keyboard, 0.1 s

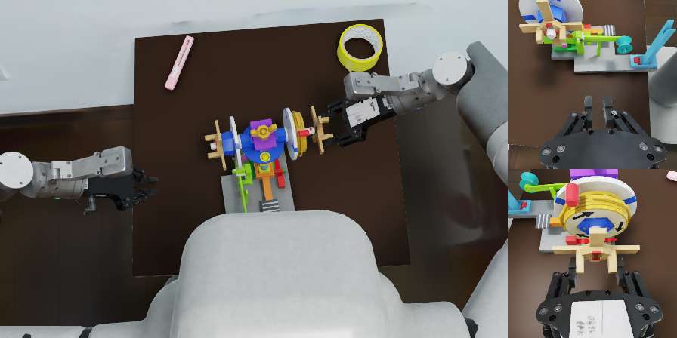R 145 1135 417, -80 58 -17, -17 5 98, 43. L -187 1099 293, 78 62 12, 15 0 -99, 13. Camera 1291, 0 96 28, 100 0 0

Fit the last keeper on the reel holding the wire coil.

R> a2 x14
